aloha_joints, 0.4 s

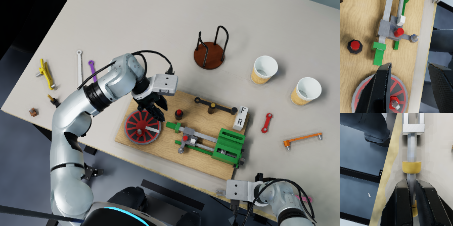R joints -92 -79 127 3 26 -16 42, 216 -202 15, -10 31 -95, 95 32 1, 7. L joints -79 48 -45 14 -21 62 -88, 299 81 164, -12 -62 -78, -90 -26 35, 35. Camera 61 -52 944, 30 14 -94, 43 -90 0
[-1.374, 0.842, -0.780, 0.243, -0.371, 1.083, -1.528, 0.43, -1.600, -1.379, 2.224, 0.058, 0.461, -0.285, 0.729, 0.08]

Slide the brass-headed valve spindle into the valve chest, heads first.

[-1.387, 0.854, -0.804, 0.245, -0.412, 1.075, -1.501, 0.44, -1.730, -1.612, 2.218, -0.433, 0.348, -0.015, 0.494, 0.00]
